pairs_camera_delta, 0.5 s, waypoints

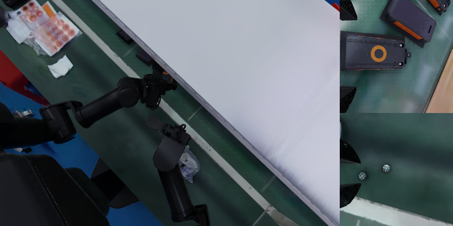R 24 114 876, 0 15 99, 49 -86 13, 34. L -35 -173 895, 14 -42 89, 97 23 -5, 105. Camera 944, 0 -14 -99

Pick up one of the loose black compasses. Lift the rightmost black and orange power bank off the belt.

R: position x=+3 y=+0 z=-1 rotation rx=+0.0 ry=+0.3 rz=-0.2 grip=-1 | L: position x=+0 y=-2 z=+0 rotation rx=+0.4 ry=-0.3 rz=+0.4
